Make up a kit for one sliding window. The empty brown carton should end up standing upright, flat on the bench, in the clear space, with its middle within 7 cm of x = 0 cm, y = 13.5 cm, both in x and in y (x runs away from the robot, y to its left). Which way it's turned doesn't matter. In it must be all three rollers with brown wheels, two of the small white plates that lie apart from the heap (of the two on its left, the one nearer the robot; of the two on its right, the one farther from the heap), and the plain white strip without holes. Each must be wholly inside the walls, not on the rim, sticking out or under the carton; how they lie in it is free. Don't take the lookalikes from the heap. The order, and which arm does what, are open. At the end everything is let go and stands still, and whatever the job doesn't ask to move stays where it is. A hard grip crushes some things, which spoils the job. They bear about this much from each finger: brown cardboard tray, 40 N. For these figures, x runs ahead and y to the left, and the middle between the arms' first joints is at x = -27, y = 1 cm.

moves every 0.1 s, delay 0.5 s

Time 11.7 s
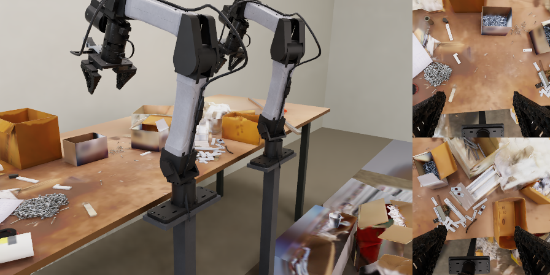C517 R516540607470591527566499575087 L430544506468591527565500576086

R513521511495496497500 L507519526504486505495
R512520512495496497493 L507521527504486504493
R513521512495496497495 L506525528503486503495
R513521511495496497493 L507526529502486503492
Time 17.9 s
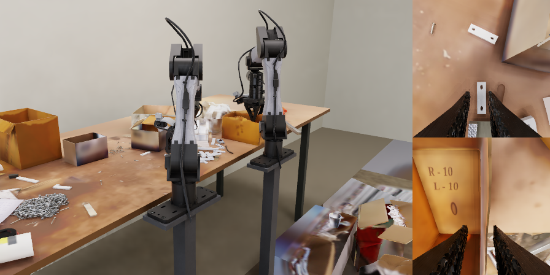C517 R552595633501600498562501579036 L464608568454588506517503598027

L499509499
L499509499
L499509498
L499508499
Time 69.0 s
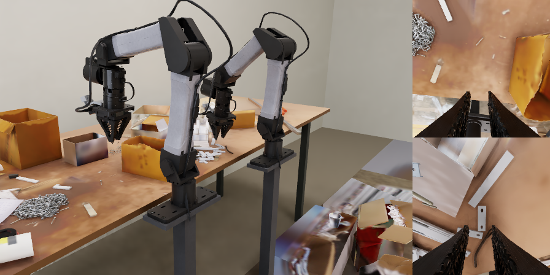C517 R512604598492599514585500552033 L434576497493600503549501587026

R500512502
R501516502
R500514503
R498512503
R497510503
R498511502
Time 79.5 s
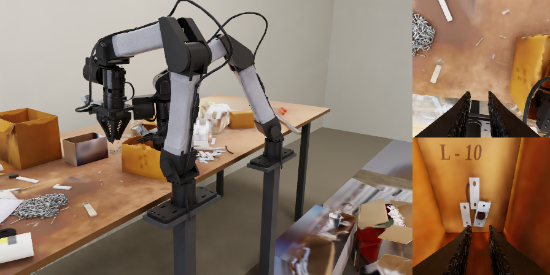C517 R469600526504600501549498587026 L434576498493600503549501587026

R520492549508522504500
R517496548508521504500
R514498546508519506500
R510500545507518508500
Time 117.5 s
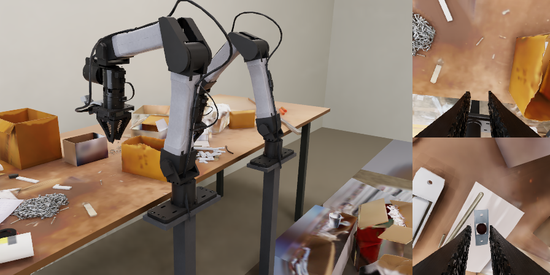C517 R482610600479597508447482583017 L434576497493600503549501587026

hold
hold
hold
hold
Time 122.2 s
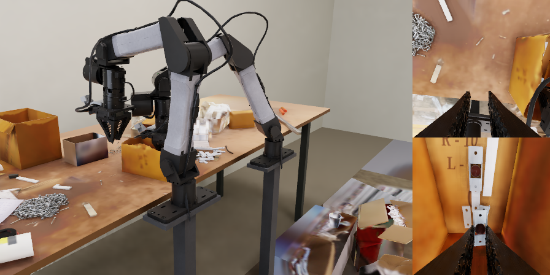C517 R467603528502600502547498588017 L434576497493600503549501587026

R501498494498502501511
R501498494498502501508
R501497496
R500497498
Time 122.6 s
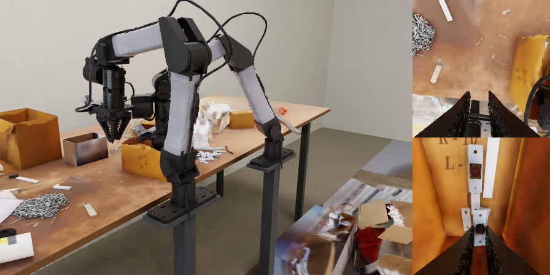C517 R467604528501600502547498588017 L434576497493600503549501587026

R500496499
R499496500
R499496500
R499496500
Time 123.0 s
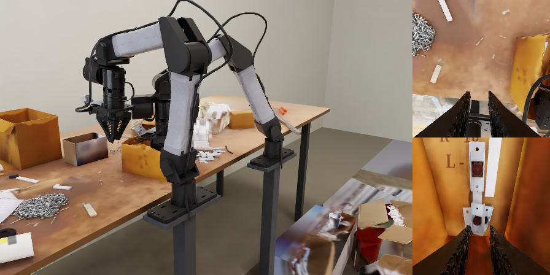C517 R467604526502600500548499588027 L434576497493600503549501587026

R499496500
R499496500
R499496500
R499496500
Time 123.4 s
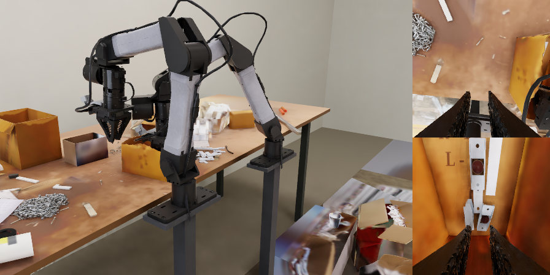C517 R468604526502600500549499587027 L434576497493600503549501587026

R500498500
hold
hold
hold
R500478500
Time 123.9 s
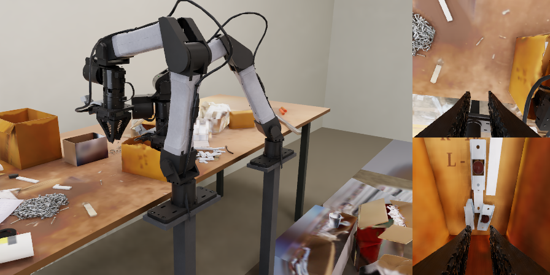C517 R467603526501600500549500587027 L434576497493600503549501587026

R500457500
R499436500502499503518
R501424501504499507518
R507426504508500508535
R511432507512501509526
R510457510511502505513
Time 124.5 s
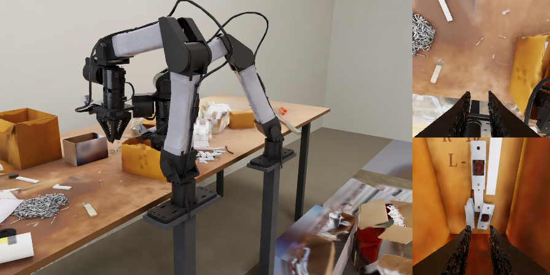C517 R467600526500600500549500587027 L434576497493600503549501587026

R508479512509502501500
R506495513508503498500
R502499511507502497500
R501498509506502498500
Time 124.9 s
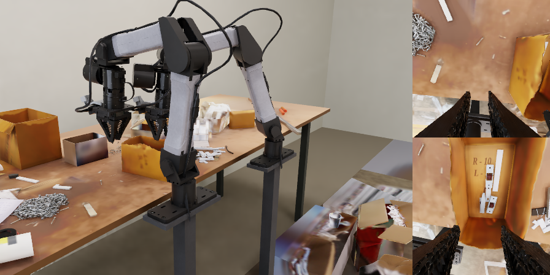C517 R465576523486599500547507588069 L434576497493600503549501587026

R500498508505501499500
R499501506504501499500
R499503504503501498500
R499503502
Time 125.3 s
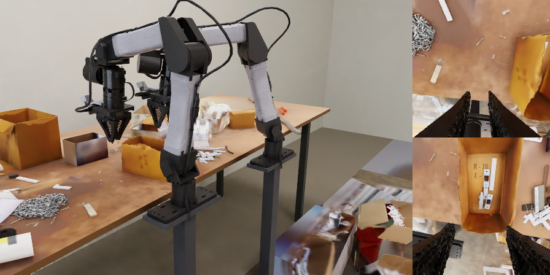C517 R467571524484599504547504588070 L434576497493600503549501587026

R499504501
R500505501
R500503500
R500502500
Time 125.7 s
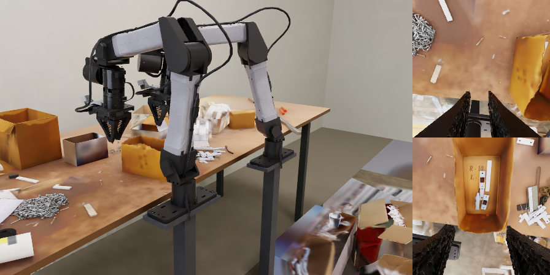C517 R467570526484598507548501588070 L434576497493600503549501587026

hold
hold
hold
hold
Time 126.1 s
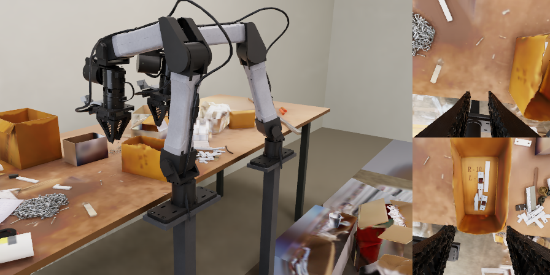C517 R467570526485599509548500588070 L434576497493600503549501587026

hold
hold
hold
hold
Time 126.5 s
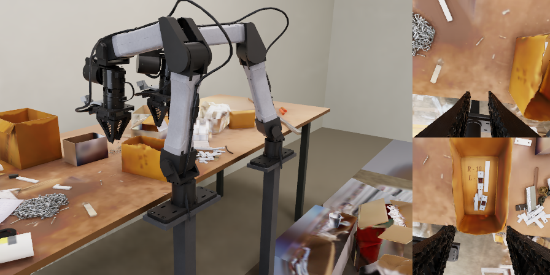C517 R467571526485599509548500588070 L434576497493600503549501587026

hold
hold
hold
hold
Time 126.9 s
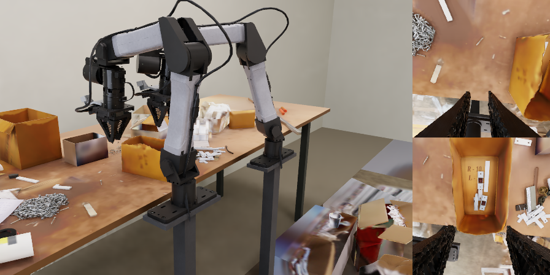C517 R467571526485599509548500588070 L434576497493600503549501587026

hold
hold
hold
hold
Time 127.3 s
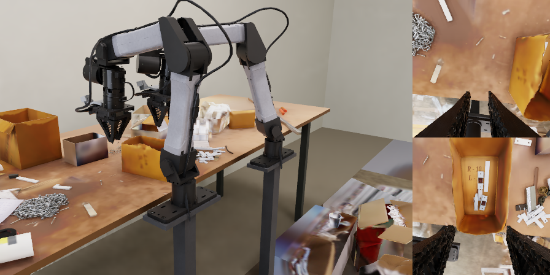C517 R467571526485599509548500588070 L434576497493600503549501587026

done
